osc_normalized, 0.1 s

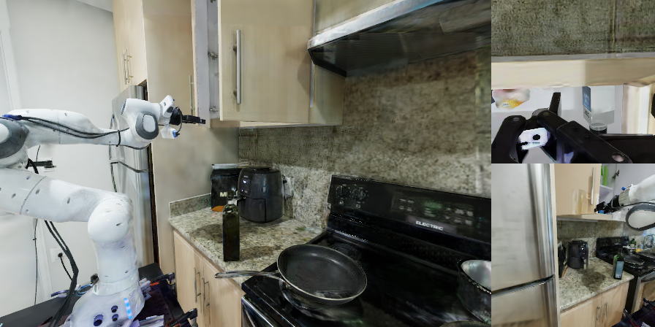R 418 222 605, 99 7 -14, -7 100 4, 88. Camera -43 -740 544, 61 78 -14, 79 -62 0

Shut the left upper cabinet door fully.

[0.161, -0.068, 0.000, -0.003, -0.003, -0.028, -1.00]
